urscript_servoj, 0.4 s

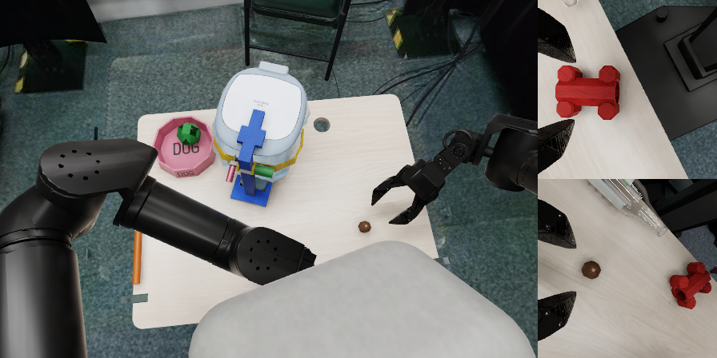R joints -63 -60 99 -73 -14 -35 63, 315 -272 73, -32 47 -82, 82 57 1, 55. L joints 96 164 55 -123 -32 1 -66, 178 -12 87, 0 0 -100, 46 89 0, 71. Camera 153 33 914, 31 -3 -95, -9 -100 0
servoj([-1.1071, -1.0528, 1.7363, -1.2773, -0.2476, -0.6134, 1.0978]) # right
rq_move(104) # right
servoj([1.6715, 2.8616, 0.9525, -2.1467, -0.5542, 0.0230, -1.1508]) # left
rq_move(58) # left

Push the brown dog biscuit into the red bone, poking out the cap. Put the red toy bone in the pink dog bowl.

servoj([-1.0667, -1.0127, 1.7501, -1.2771, -0.2090, -0.5781, 1.0357]) # right
rq_move(115) # right
servoj([1.7202, 2.8914, 0.9131, -2.0645, -0.5997, 0.0148, -1.1101]) # left
rq_move(70) # left
